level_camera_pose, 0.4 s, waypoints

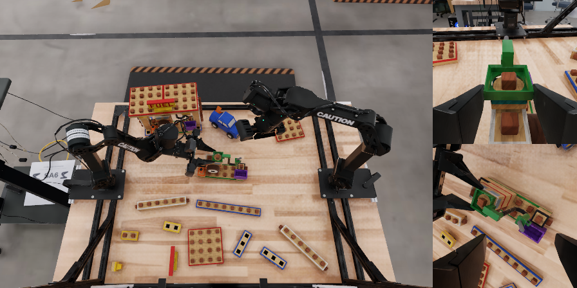R 104 811 395, -44 90 -7, 84 44 32, 56. L -29 916 371, 96 26 -10, -10 0 -99, 39. Camera 1050, -1 91 42, 100 1 0
R526703349456590493584544532056 L493729343596526490490500401039

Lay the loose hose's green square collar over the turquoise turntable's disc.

L493730343596526490490500401025
